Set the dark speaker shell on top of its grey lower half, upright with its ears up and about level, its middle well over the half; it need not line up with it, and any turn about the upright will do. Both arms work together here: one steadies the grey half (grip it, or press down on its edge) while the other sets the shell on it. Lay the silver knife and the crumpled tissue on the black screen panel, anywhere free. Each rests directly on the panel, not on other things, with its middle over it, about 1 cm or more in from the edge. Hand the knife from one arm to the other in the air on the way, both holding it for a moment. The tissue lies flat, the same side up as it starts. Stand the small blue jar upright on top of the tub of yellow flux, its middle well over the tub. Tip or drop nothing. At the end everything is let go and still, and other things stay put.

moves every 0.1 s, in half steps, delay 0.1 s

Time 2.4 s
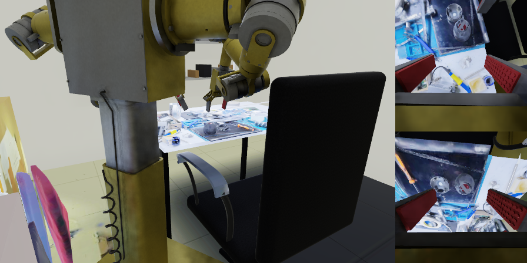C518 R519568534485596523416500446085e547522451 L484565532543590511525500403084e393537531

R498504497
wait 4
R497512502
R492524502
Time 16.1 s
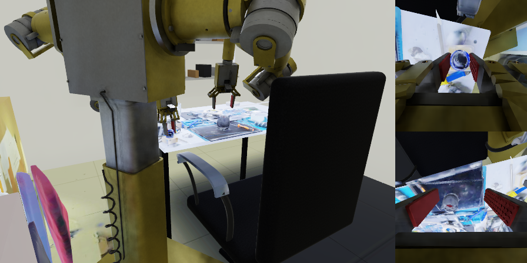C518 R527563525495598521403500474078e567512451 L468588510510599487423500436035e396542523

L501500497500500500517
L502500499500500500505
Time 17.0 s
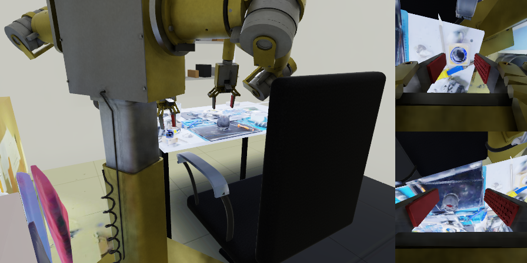C518 R527563525495598521403500474078e567512451 L466579511509599487423499436053e400539524

L581472485508490507495
L589516478514490513495e577440487
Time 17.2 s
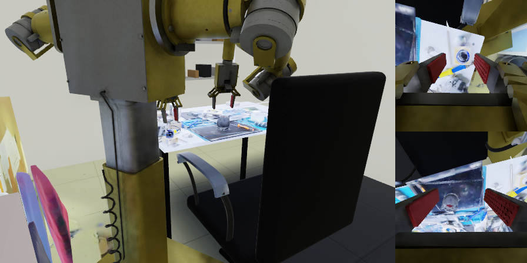C518 R527563525495598521403500474078e567512451 L471574510508599488425498434051e406534524

L586546477520490516492e574444477
L547548490513496511492
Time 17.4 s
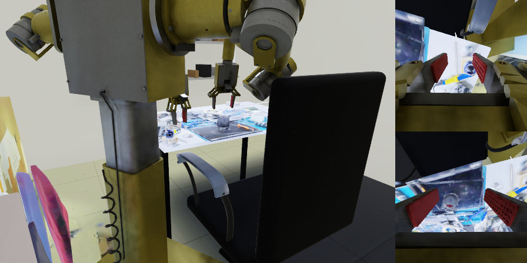C518 R527563525495598521403500474078e567512451 L483579508502600497429499430046e416528521

L515538494504500503492
L500522500501498502492
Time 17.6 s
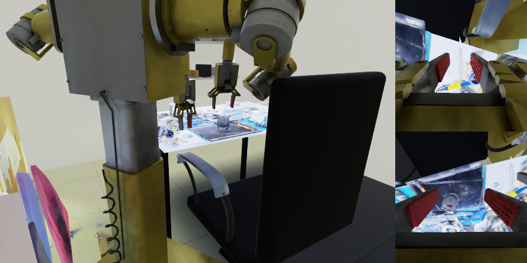C518 R527563525495598521403500474078e567512451 L485581507501600498429499430039e418526520

L500506500500500500492
L502500499500500500494
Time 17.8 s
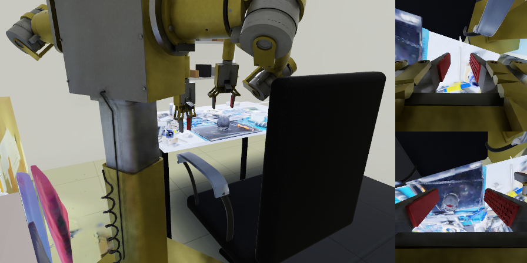C518 R527563525495598521403500474078e567512451 L485583507500600498429499429030e418527520

hold
hold
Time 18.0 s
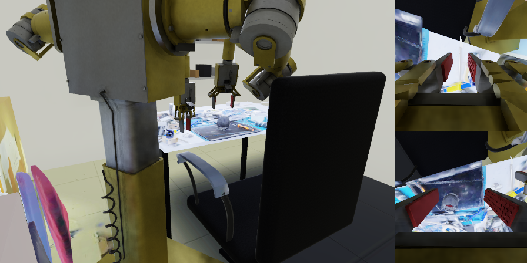C518 R527563525495598521403500474078e567512451 L485583507500600498429499429029e418527520

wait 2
L500518500500500500495
L500536500500500500495
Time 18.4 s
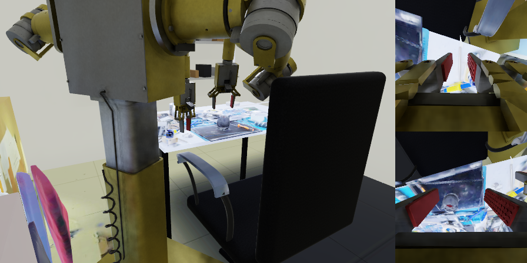C518 R527563525495598521403500474078e567512451 L486584507501600498429499429028e417528519

L500550500500500500495
L500558500
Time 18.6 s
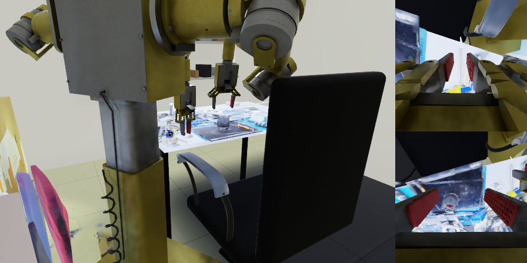C518 R527563525495598521403500474078e567512451 L486588507501600498429500429024e417529519

L497544499
L497526499e495520482
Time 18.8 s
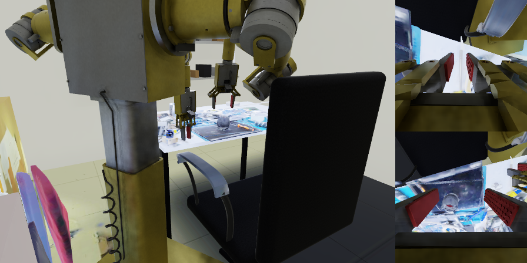C518 R527563525495598521403500474078e567512451 L486593507501600498429500429023e415531519

L500512500500502500495e500514484
L500504496498500501495
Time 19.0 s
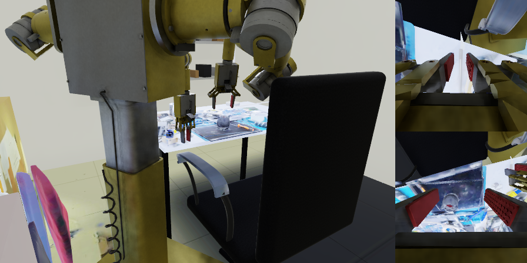C518 R527563525495598521403500474078e567512451 L485596507501600499429500430023e415533517

L499500498500500500490
L500500500500500500491
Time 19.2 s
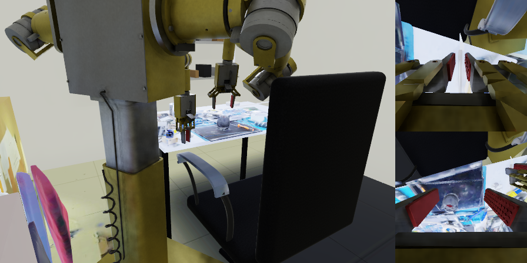C518 R527563525495598521403500474078e567512451 L485596507501600499429499430017e415533517

L500500500500500500492
L500500500500500500495
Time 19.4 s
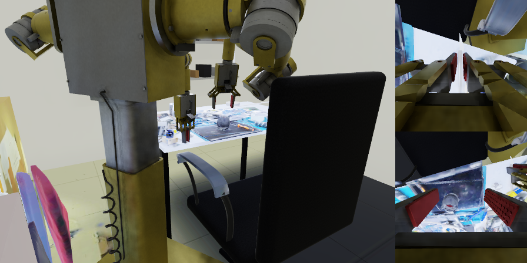C518 R527563525495598521403500474078e567512451 L485596507501600499429500430009e415533517

L500500500500500500495
L500500500500500500495
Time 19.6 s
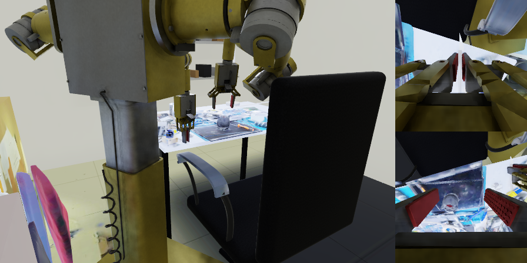C518 R527563525495598521403500474078e567512451 L485596507501600499429500430007e415533517

L500500500500500500495
L500500500500500500505
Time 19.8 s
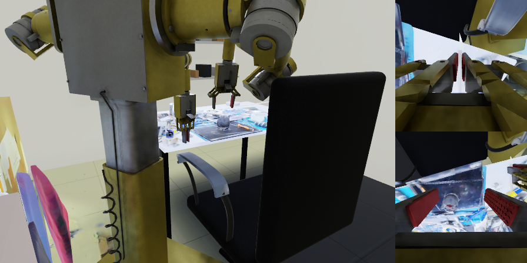C518 R527563525495598521403500474078e567512451 L485596507501600499429500430007e415533517

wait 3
R500500500500500500495 L500484500
R500502500500500500495 L500468500
R500502500500500500495 L502436499
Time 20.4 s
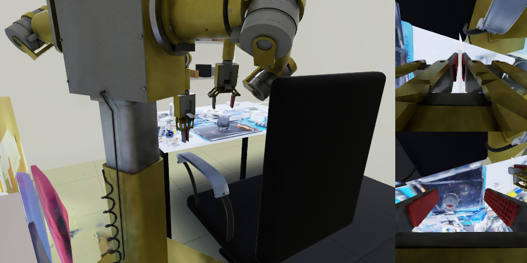C518 R527563525495598521403500474075e567512451 L485593507500600499429499430007e416532517

R500500500500500500490 L501410502
R500500500500500500490 L508414510500482500500
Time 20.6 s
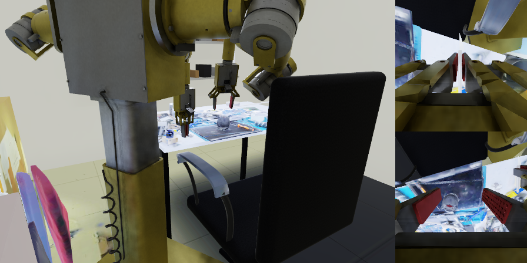C518 R527563525495598521403500474072e567513450 L485587507500600499429499430007e417530517

R500500500500500500490 L510428517500466500500
R500500500500500500490 L510458526501448497500
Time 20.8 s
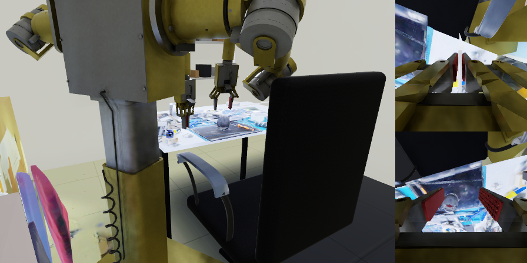C518 R527563525495598521403500474062e567513450 L485578508500600499436499423007e420526518

R500500500500500500490 L511484537502434499500
R500500500500500500490 L511496535500430500500e502482515
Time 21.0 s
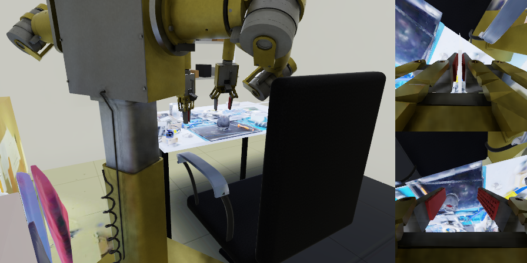C518 R527563525495598521403500474055e567513450 L487575511501600499454500411007e421523519

R500500500500500500490 L511498537500428500500
R500500500500500500490 L511500540500428500500
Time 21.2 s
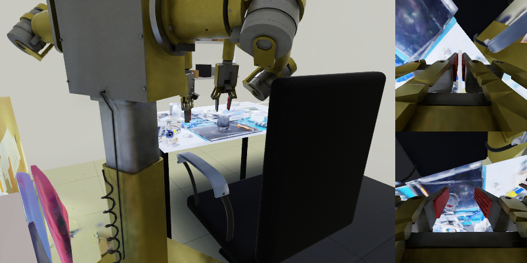C518 R527563525495598521403500474047e567513450 L488574515501600500480500402007e421522520

R500500500500500500490 L510500538500428500500
R500500500500500500492 L510500538500428500500
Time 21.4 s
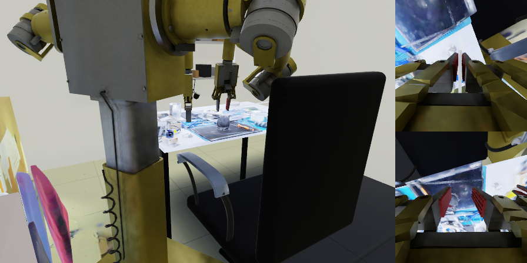C518 R527563525495598521403500474036e567513450 L489575520501600500515500401007e421520521

R500500500500500500495 L511500540500428500500
L511500540500428500500
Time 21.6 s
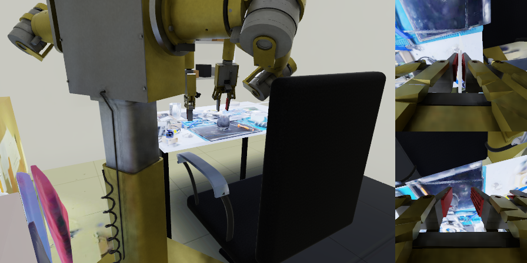C518 R527563525495598521403500474032e567513450 L490575523501600500536500407007e422519522

L511500537500428500500
L511502537500428500500
